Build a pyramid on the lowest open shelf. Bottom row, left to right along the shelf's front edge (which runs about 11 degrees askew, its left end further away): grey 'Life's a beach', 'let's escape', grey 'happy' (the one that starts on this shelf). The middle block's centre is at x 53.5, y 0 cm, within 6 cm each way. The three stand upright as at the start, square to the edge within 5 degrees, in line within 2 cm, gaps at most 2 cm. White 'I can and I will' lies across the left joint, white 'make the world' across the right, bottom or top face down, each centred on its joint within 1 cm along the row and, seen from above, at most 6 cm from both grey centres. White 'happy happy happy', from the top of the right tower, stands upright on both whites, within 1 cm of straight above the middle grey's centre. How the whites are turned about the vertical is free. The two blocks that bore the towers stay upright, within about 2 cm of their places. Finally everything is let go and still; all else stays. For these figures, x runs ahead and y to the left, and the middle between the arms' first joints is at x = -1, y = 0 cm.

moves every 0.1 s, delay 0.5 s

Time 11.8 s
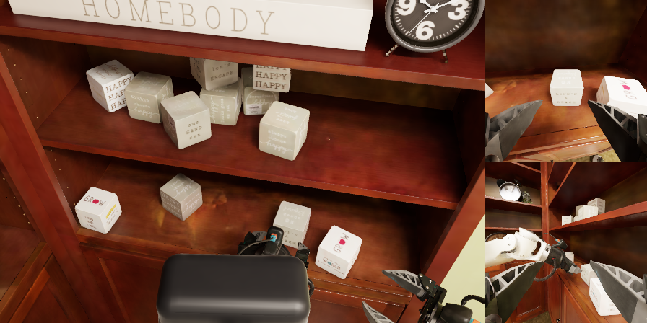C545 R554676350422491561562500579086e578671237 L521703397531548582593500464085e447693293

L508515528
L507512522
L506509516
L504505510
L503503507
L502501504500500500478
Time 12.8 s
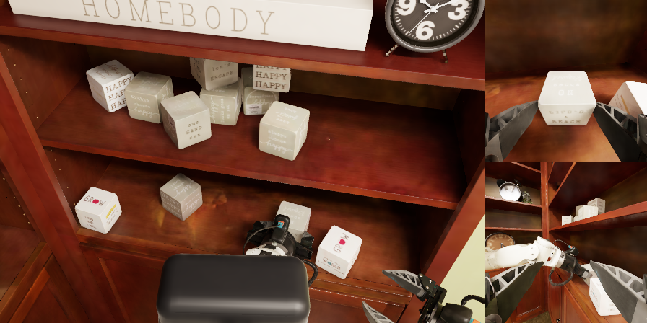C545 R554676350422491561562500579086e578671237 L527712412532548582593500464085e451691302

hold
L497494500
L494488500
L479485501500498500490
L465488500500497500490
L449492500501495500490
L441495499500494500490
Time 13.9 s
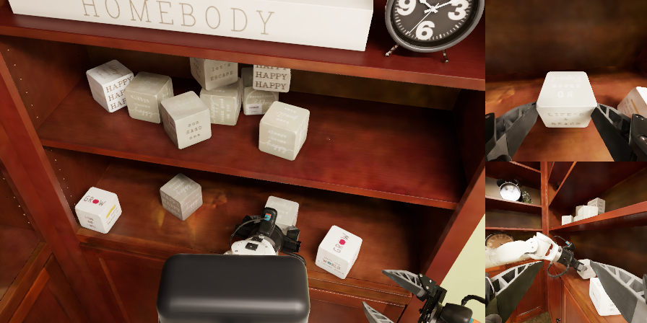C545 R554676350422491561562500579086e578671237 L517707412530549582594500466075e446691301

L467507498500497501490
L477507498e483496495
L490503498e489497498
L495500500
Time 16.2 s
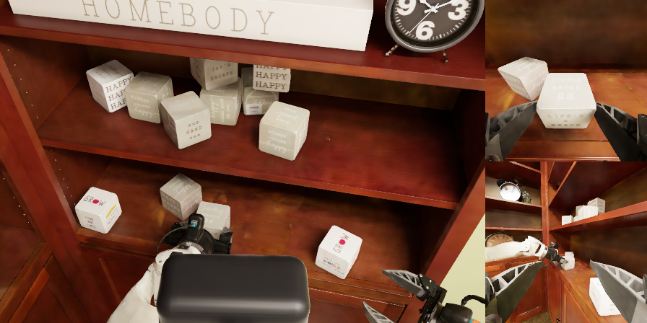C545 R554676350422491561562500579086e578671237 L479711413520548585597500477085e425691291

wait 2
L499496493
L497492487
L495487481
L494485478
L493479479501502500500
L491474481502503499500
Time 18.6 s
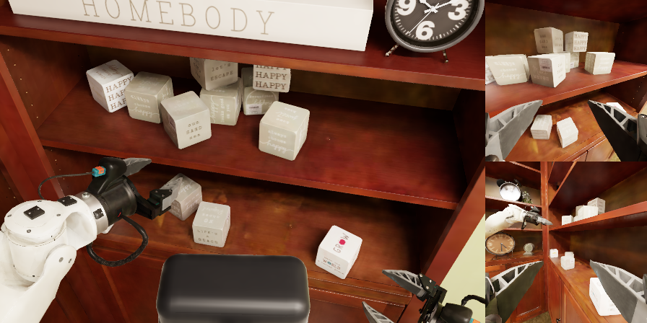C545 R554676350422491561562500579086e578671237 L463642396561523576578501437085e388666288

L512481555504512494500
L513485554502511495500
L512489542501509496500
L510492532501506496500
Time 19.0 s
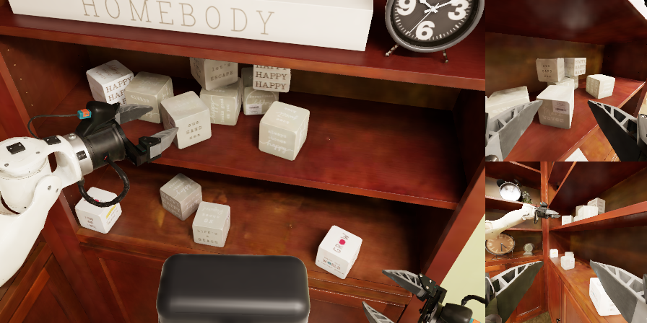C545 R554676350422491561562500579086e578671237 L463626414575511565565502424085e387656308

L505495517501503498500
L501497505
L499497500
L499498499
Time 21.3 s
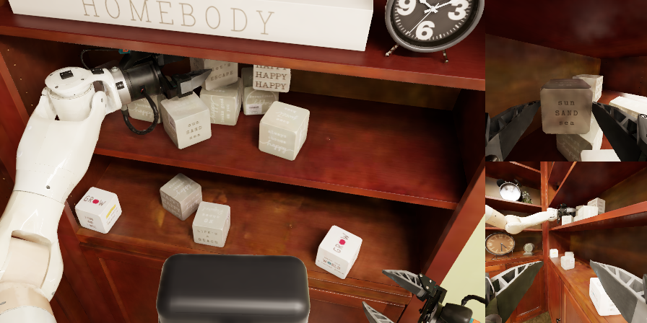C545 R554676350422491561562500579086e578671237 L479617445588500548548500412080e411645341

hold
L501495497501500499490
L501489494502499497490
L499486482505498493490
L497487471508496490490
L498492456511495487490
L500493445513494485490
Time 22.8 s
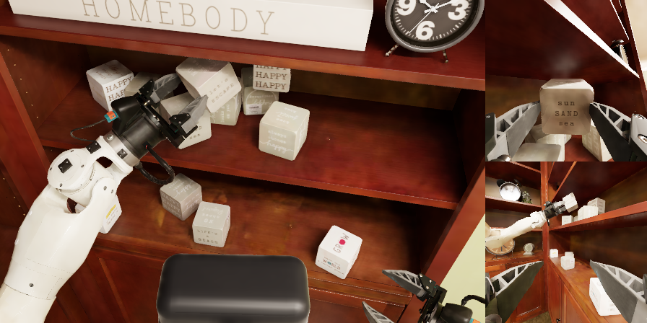C545 R554676350422491561562500579086e578671237 L480612409573459555561504421074e401672309

L514550463491496506490
L515553469490495506490
L518558481490493506490
L520560490490492505490
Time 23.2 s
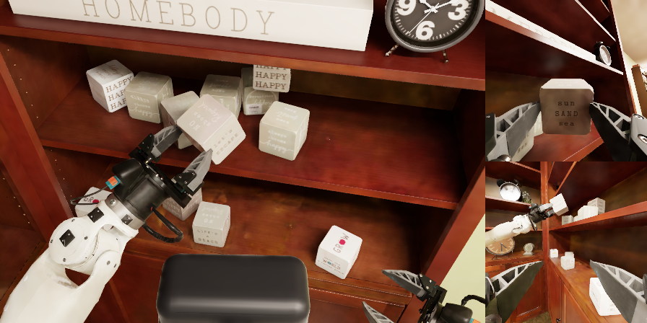C545 R554676350422491561562500579086e578671237 L482624387570462560566503425074e397675286

L521558504491491504490
L521558515493490503490
L519553525495489502490
L518552530496488501490
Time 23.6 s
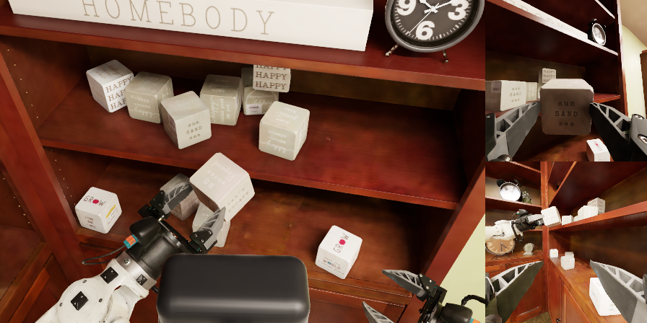C545 R554676350422491561562500579086e578671237 L486643376568475569572502430074e396673269

L516549534497487501490
L515549535497487502490
L511548537497487502490
L509549537496487501490
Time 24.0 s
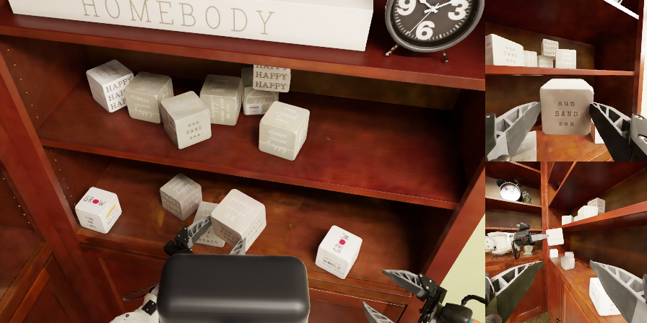C545 R554676350422491561562500579086e578671237 L494667379558487581581500442074e406680266

L506544532496488501490
L504537526497490502490
L501527519497493501490
L500519514498495501490
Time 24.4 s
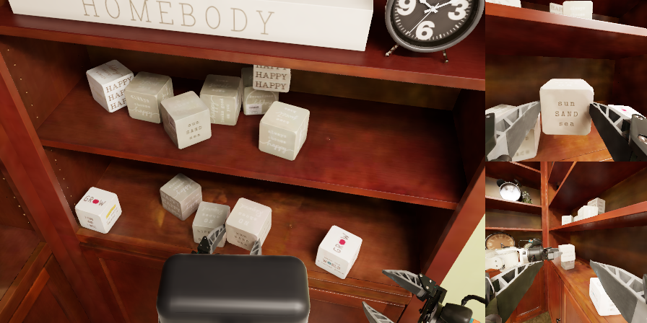C545 R554676350422491561562500579086e578671237 L500691395539493592592500461074e425690273

L499509508
L500502503
L500498501
L500498501
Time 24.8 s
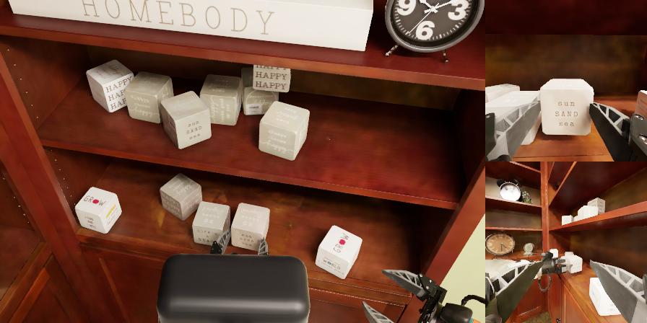C545 R554676350422491561562500579086e578671237 L502707405525499597597500475074e438694280

L500498501
L500498501
L500498501
hold
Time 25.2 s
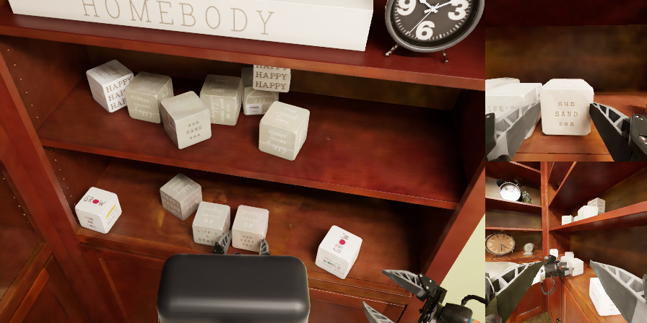C545 R554676350422491561562500579086e578671237 L502710407522500598598500478074e441694282

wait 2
L497502500
L495505500499501500490
L496507499
L497507499
L499506499
L499506499
L499504499499500500514
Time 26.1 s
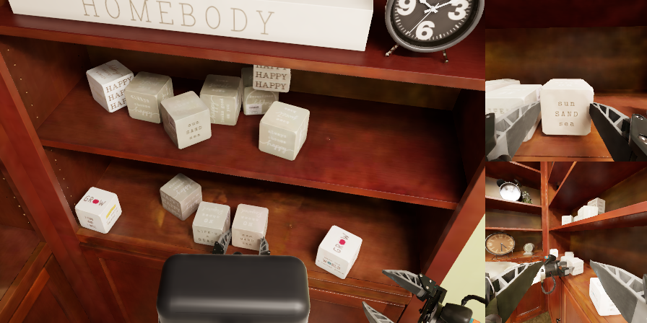C545 R554676350422491561562500579086e578671237 L502710407522499597597500478074e441694282

L500503499499500500506
L500503499
L500503499
L500503499
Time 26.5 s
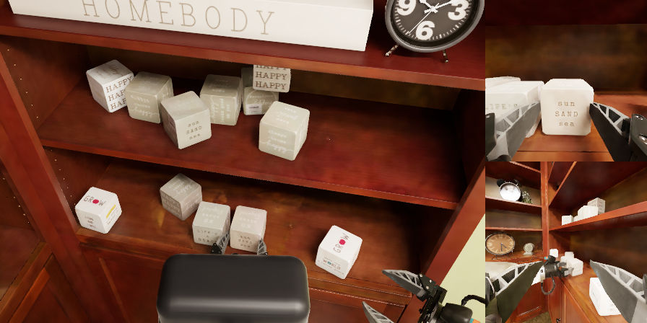C545 R554676350422491561562500579086e578671237 L501711407523500597597500477074e440694282

L500503499
L500502499
hold
hold
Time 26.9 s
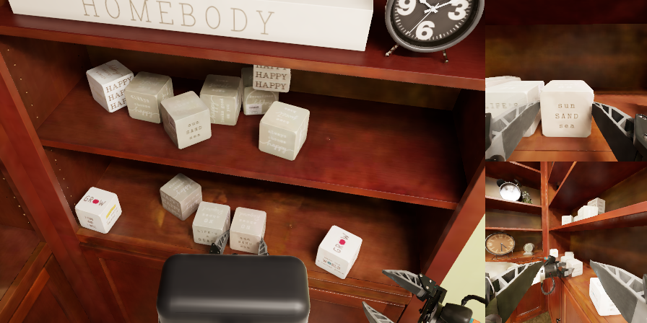C545 R554676350422491561562500579086e578671237 L501711407523500597597500477080e440694282

hold
hold
L499500494
L497499487
L496499480
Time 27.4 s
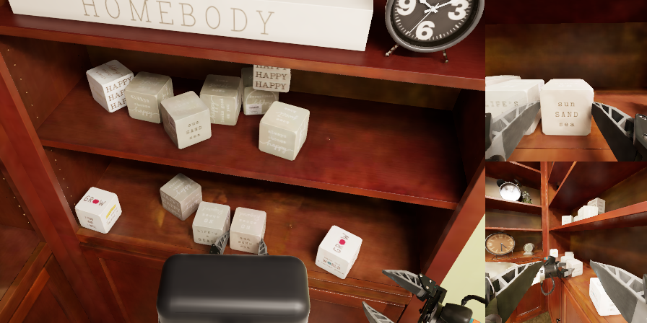C545 R554676350422491561562500579086e578671237 L501712407523501597597500477080e440694281

L496499477
L492500480499501500500
L486500484498502500500
L471500492496505501505
L459499498494508502505
L448496507493510504500
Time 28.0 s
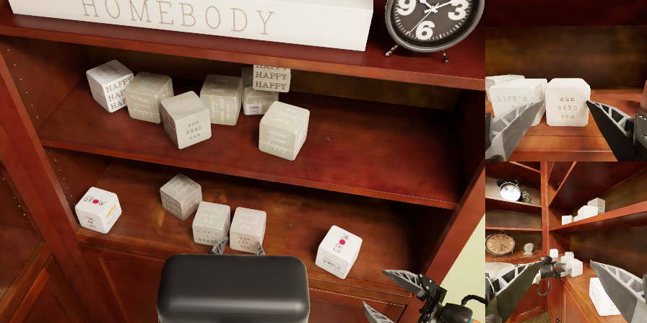C545 R554676350422491561562500579086e578671237 L499712401523501597597500477080e437693277

L445495511493512504500
L442492518493512505500
L444492522493513506500
L447487529494513505500
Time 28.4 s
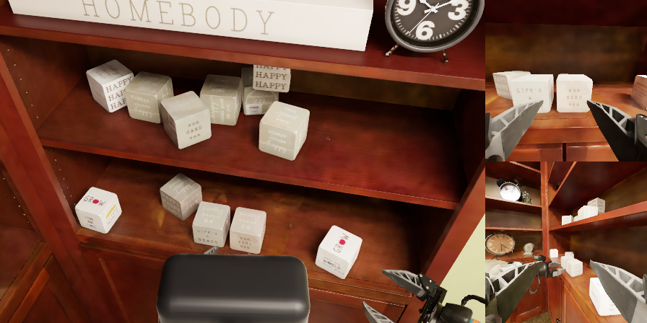C545 R554676350422491561562500579086e578671237 L491712396529507596596499471083e427691272

L447489533493512506500
L454486538494509506500
L459485541495507505500
L473488535496505503500
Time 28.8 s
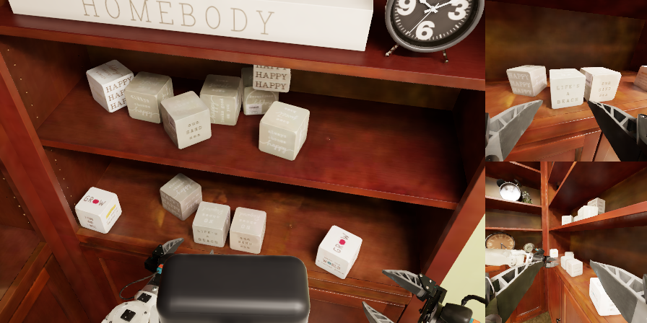C545 R554676350422491561562500579086e578671237 L468711402548522585587499451084e406682277

L480491529497502503500
L493496515
L497497506
hold
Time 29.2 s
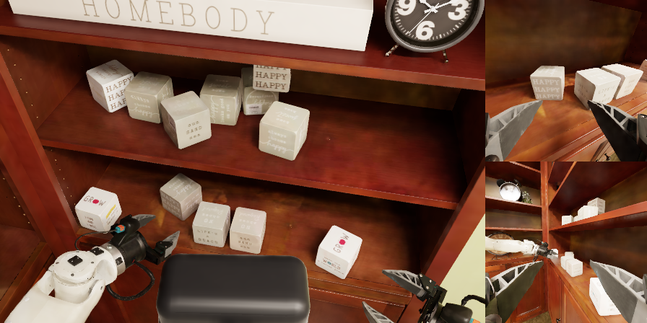C545 R554676350422491561562500579086e578671237 L452709414558533574579500439084e396675289

hold
hold
L507505509
L513510518
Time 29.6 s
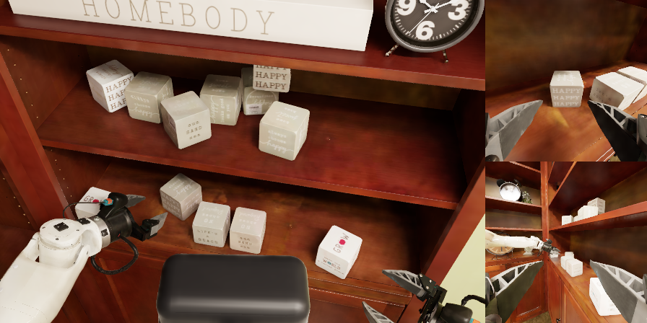C545 R554676350422491561562500579086e578671237 L446705424559538571577500436084e396672300

L520512523
L520511525
L517508520
L512505515
L507503510
L506502507
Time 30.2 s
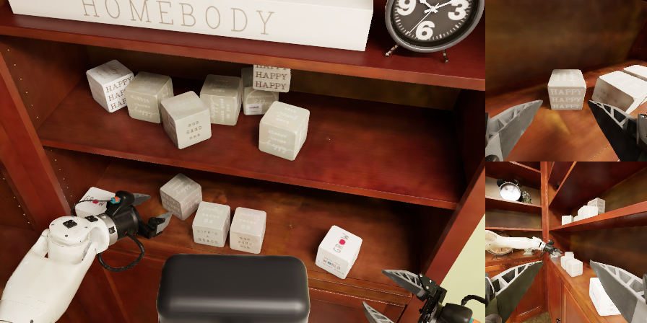C545 R554676350422491561562500579086e578671237 L450709429559538571577500436084e400673305

L503501504501500500479
L502500502501500500479
L501500501501500500488
L501500501500500500489
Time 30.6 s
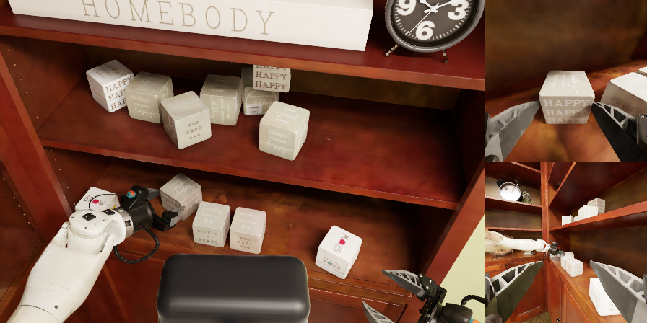C545 R554676350422491561562500579086e578671237 L456712435559538571577500436084e405675311

L501500500500500500489
hold
L500492498500499499490
L498484497501498499490
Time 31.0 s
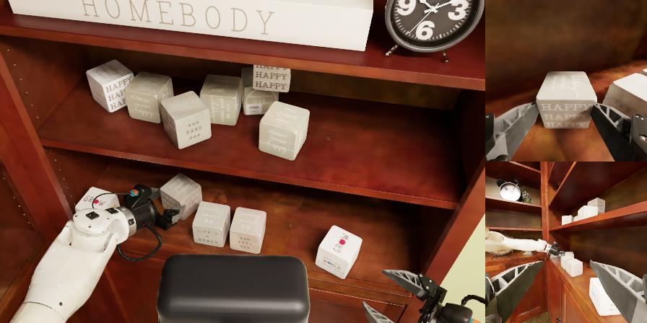C545 R554676350422491561562500579086e578671237 L456713436559537571577500436076e406675313

L493470489502493497490
L490462481502489495490
L499458471502487494490
L506457467502486494490
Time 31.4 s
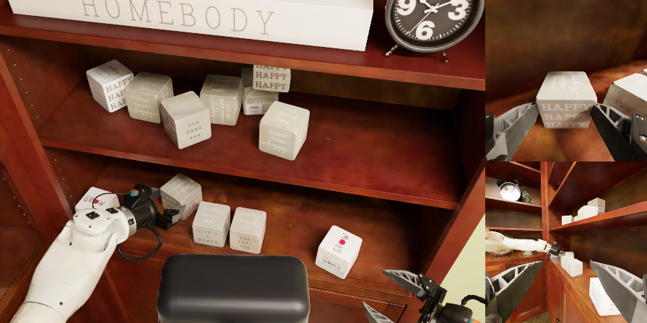C545 R554676350422491561562500579086e578671237 L457712436559538571577500436076e406675311

L524463466501488495490
L535471468500490497490
L549478470499493497490
L556484473498495498490
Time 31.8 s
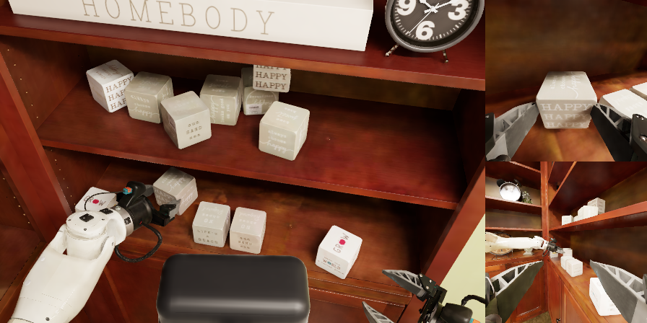C545 R554676350422491561562500579086e578671237 L454701431551534579584497447076e403677303

L562490476497497499490
L563492480498498500490
L564494483499499500490
L565496484498499500490
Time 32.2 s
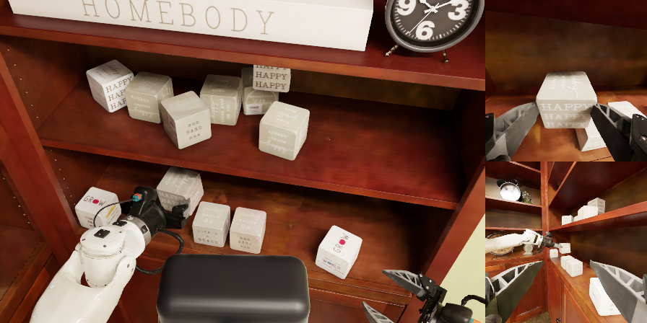C545 R554676350422491561562500579086e578671237 L465687416536533587593492464076e410684291

L565500488499500502490
L565501491500501502490e539503515
L558508494500500503490
L553512497502500504490
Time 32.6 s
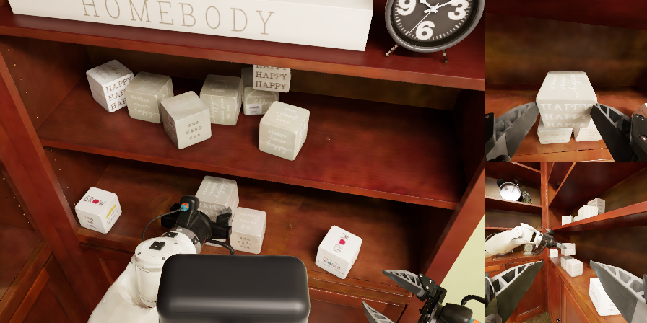C545 R554676350422491561562500579086e578671237 L489686407531537588595492470076e426691291

L538523499502499504490
L525531501501498503490
L509539502501496502490
L502540502501496501490
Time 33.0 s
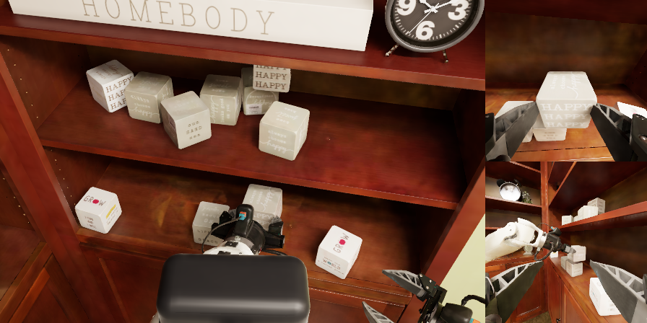C545 R554676350422491561562500579086e578671237 L511687402529539588596494471076e441693294

L496535500500497502490
L496526500
L497512500
L498504500
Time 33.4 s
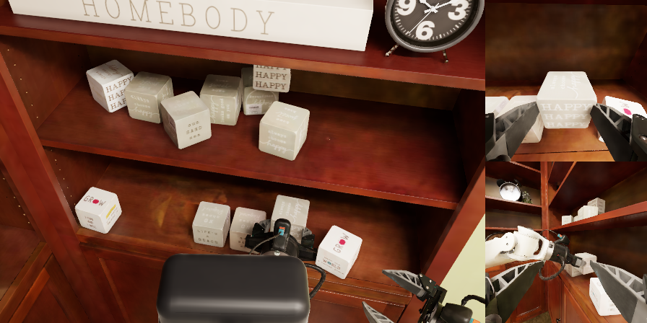C545 R554676350422491561562500579086e578671237 L525699402524537590597499475076e449693296

hold
hold
L498502500
L497505500499500500490
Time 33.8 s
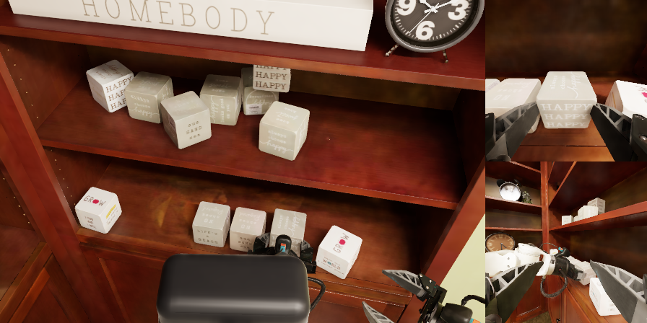C545 R554676350422491561562500579086e578671237 L524710402521537590597500477076e449693295

L497506500
L498505500
L498504500
L498504500
L499503501500500500514
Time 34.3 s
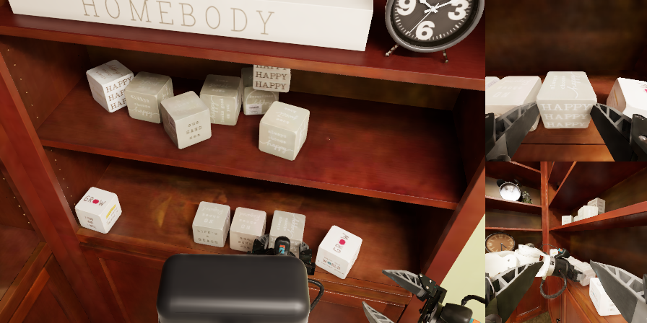C545 R554676350422491561562500579086e578671237 L523710402521537590597500477076e449693294

L499502501500500500505
hold
hold
hold
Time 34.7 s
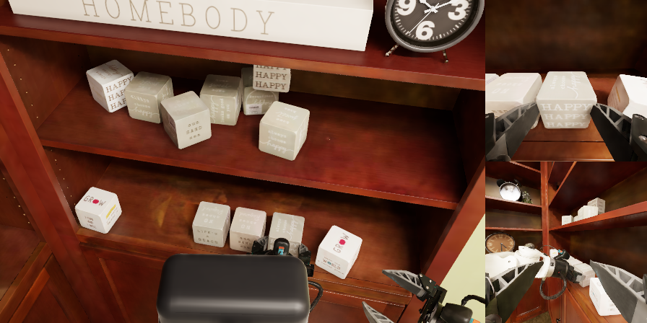C545 R554676350422491561562500579086e578671237 L523712402521538590597500477076e449693294

hold
hold
hold
hold
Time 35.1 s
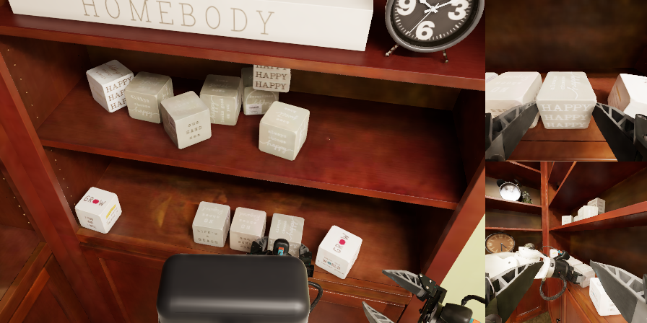C545 R554676350422491561562500579086e578671237 L523712402521538590597500477080e448693294

L498497493
L497494487
L497492479
L497490476
L499492478500502500500
L500494483500504500500
L503497488499509501505
L506497492499512501505
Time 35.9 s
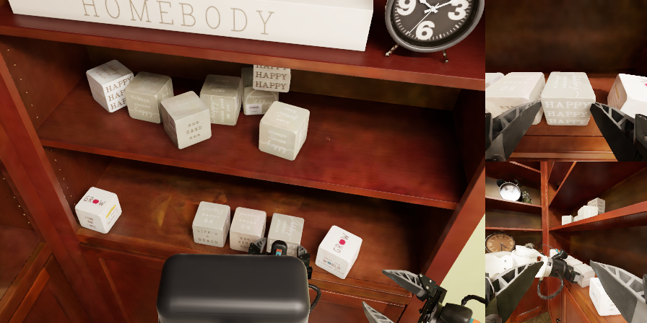C545 R554676350422491561562500579086e578671237 L521710398521538590597500477080e446693291

L508497494500512501500
L511497493501512501500
L518498488500509500500
L522497484500507499500
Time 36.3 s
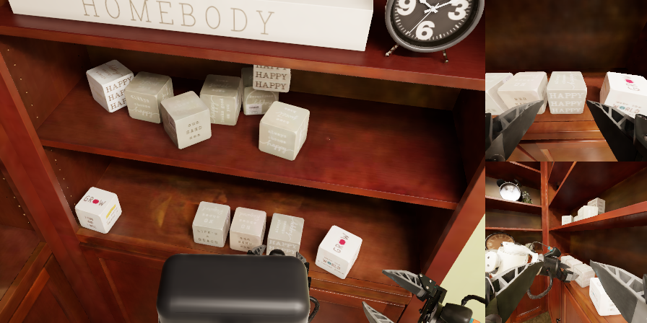C545 R554676350422491561562500579086e578671237 L521708391527538588596501471082e441694288

L534496480500508498500
L540496480501509498500
L537497483500509499500
L529498488500508500500
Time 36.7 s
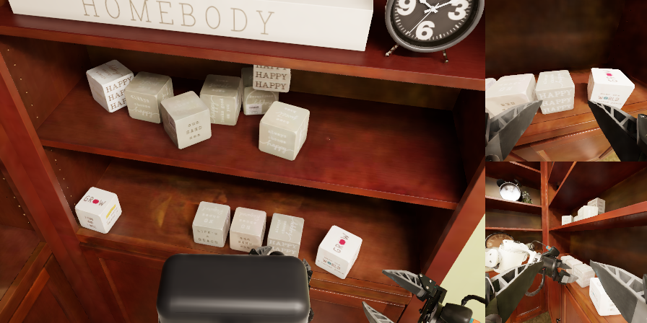C545 R554676350422491561562500579086e578671237 L525707388539539583590502456085e436693290

L516498494501504499500
L506499497
L502500498
L501500498
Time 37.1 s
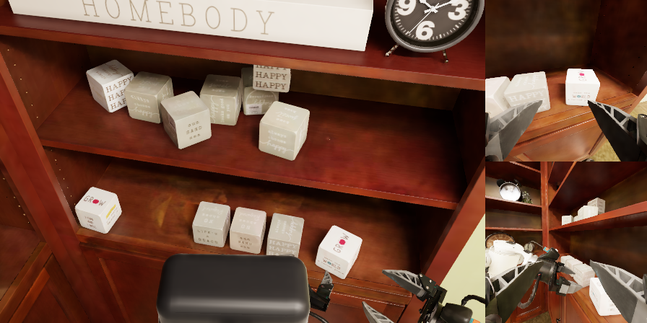C545 R554676350422491561562500579086e578671237 L537706381549538579585500447085e438693291

hold
L507505508
L514509517
L516510524
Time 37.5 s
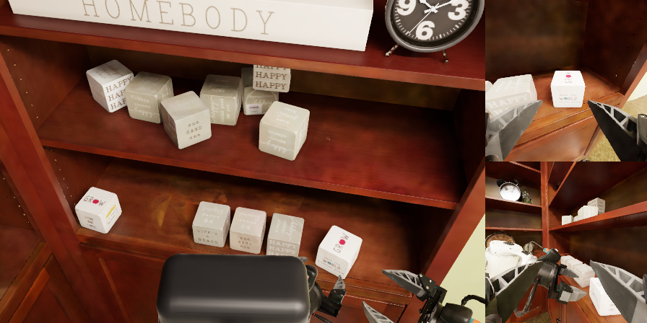C545 R554676350422491561562500579086e578671237 L542706379553537577582500443085e440693293

L516510527499500500500
L512508522
L509505517
L506504511
L504502508
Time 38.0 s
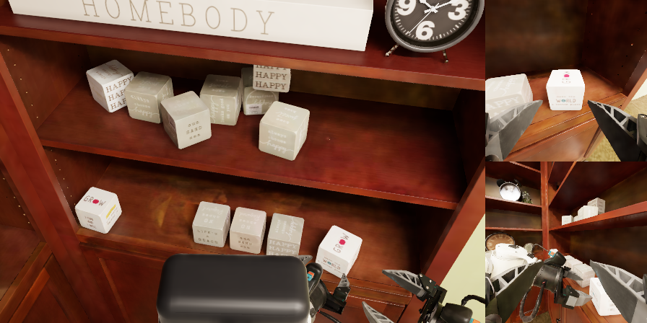C545 R554676350422491561562500579086e578671237 L547709384553537576582500443085e444693296

L502500505500500500478
L501500503500500500478
L500499501500500500489
L500499501500500500489
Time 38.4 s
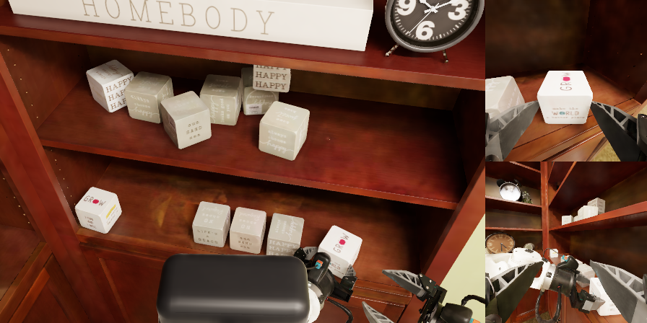C545 R554676350422491561562500579086e578671237 L551713391553538576582500443085e449692301

L500499501500500500489
hold
L500489501
L499479501500499500490
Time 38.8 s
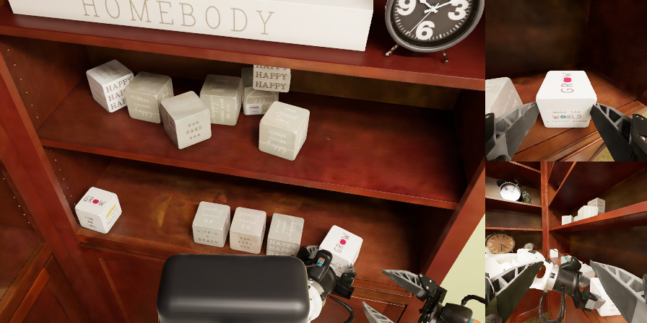C545 R554676350422491561562500579086e578671237 L552713392553538576582500443075e450691302

L496461504501496500490
L493450506501495501490
L488451508501494500490
L481458510501492499490
L468472513501490498490
L459481515502489497490
